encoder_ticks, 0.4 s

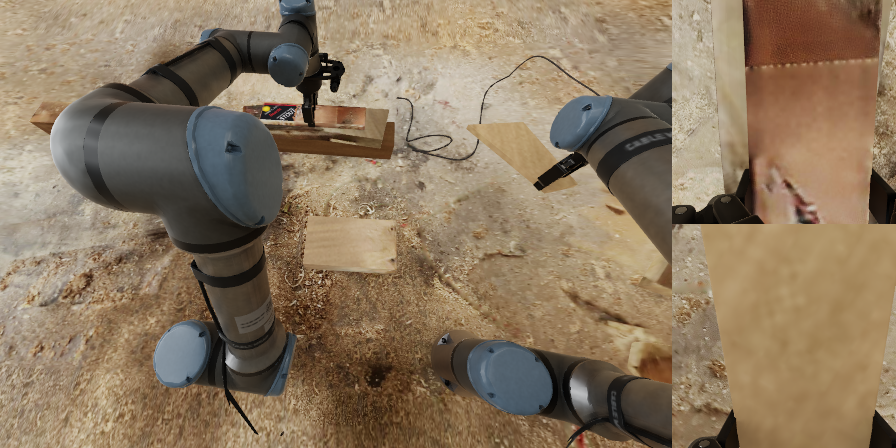R joints -97 -89 -112 -70 90 -39, 436 -497 200, 0 0 -100, 52 -85 0, 83. L joints -94 -122 -78 -70 90 88, 682 127 134, -1 0 -100, -100 4 1, 74. Camera 69 2 769, 36 4 -93, 6 -100 -2
942,1041,778,1253,3070,1603,83,981,658,1159,1253,3073,3053,74

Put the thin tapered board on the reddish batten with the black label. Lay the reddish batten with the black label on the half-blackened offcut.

942,1041,778,1253,3070,1603,43,981,657,1158,1255,3073,3052,88
